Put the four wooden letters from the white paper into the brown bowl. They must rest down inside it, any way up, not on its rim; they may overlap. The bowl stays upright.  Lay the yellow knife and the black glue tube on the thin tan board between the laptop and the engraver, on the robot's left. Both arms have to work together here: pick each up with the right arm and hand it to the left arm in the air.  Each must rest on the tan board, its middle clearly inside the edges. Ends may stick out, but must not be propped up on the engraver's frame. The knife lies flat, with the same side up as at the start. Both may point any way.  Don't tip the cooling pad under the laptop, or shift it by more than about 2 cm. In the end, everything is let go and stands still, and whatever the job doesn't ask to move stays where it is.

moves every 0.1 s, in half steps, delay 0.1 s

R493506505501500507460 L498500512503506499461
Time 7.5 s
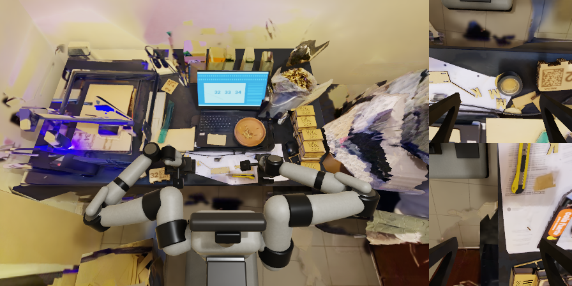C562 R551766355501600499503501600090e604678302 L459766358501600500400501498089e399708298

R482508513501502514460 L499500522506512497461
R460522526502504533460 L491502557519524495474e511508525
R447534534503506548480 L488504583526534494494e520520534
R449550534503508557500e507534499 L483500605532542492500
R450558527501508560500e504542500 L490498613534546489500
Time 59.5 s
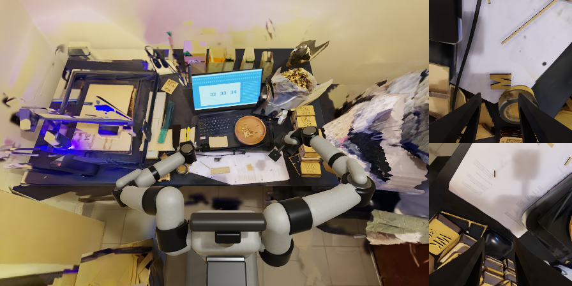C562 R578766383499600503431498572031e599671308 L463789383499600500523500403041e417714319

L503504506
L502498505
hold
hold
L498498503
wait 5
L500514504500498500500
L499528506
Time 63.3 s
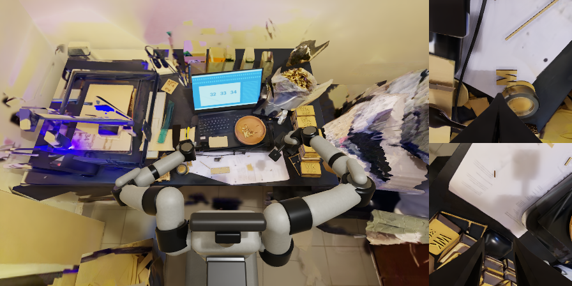C562 R578766383499600503431498572031e599671308 L463786385498600500524501403000e416713320

hold
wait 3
L501504498501500498540
L501508498500500500540
L501510498500500500537
L500512496500500500516
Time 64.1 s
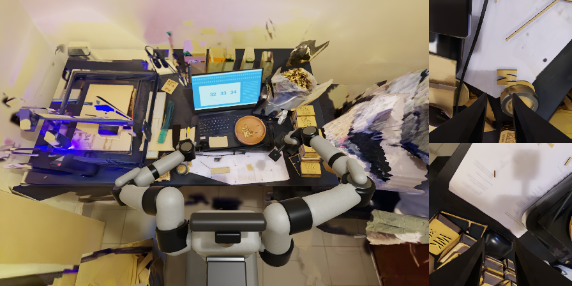C562 R578766383499600503431498572031e599671308 L463785385499600500524500403034e416713320

L503512495500500500505
L502514497
L501514498
L502516497
L500516496
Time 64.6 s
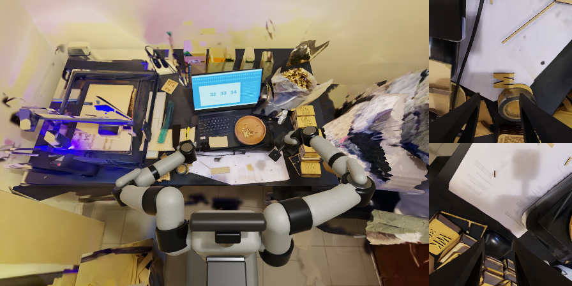C562 R578766383499600503431498572031e599671308 L464787384500600500524500403044e416714320

L500518496
L498518495
L498518495
L499516497
L498518499
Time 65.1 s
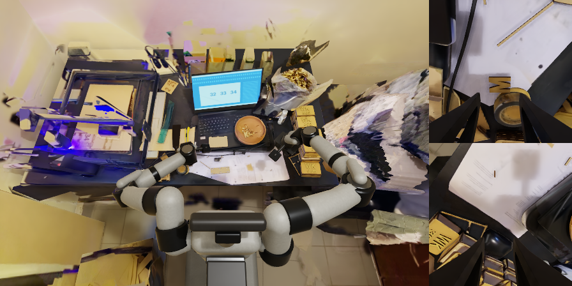C562 R578766383499600503431498572031e599671308 L464789383500600499525499403044e417715319

L498518499
L498518499
L499516502
L498516503
L496516503
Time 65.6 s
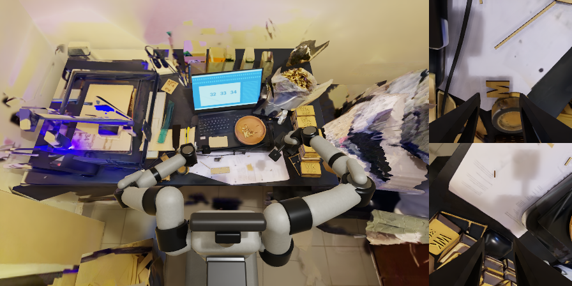C562 R578766383499600503431498572031e599671308 L465792382500600499525499403044e417717319

L496514503
L496514503
L497516505
L497518505
L497514505
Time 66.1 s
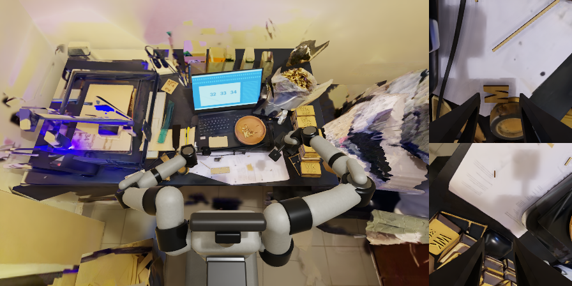C562 R578766383499600503431498572031e599671308 L465795382500600498525498403044e418718319

L497512505
L495514504
L495514504
L496514503
L497512505
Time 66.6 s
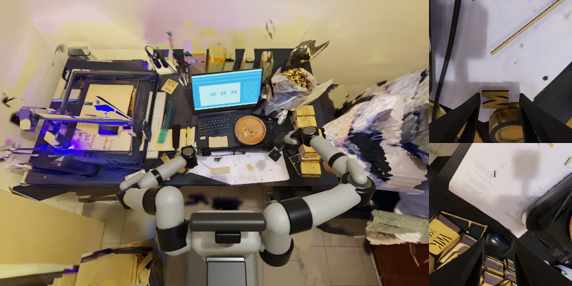C562 R578766383499600503431498572031e599671308 L465797382500600498525498403044e418719318

L497512505
L497512505
L497512505
L500500500500500500500
hold
L500500500
L497498501
L498498499
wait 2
